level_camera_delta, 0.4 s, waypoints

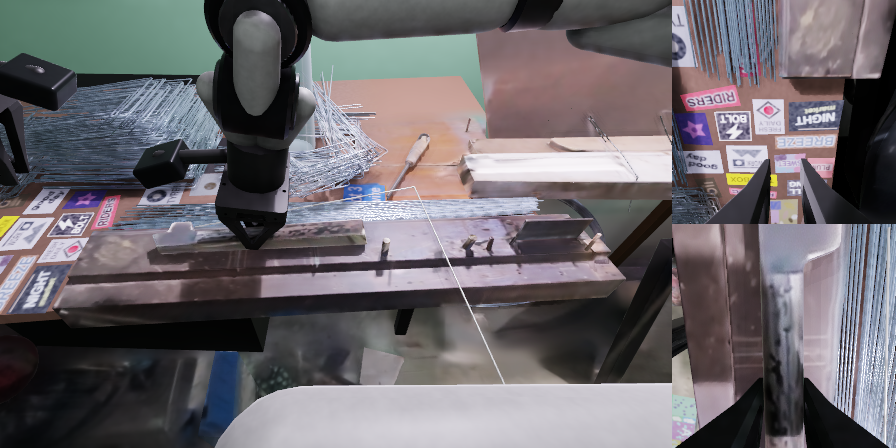R -99 295 269, -21 98 -1, -6 0 100, 24. L -345 213 286, 1 100 1, 7 1 -100, 18. Base. Camera 369, 0 72 70, 100 0 0

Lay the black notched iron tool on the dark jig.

R500504500500500500514 L500500500500500500502 B500500500
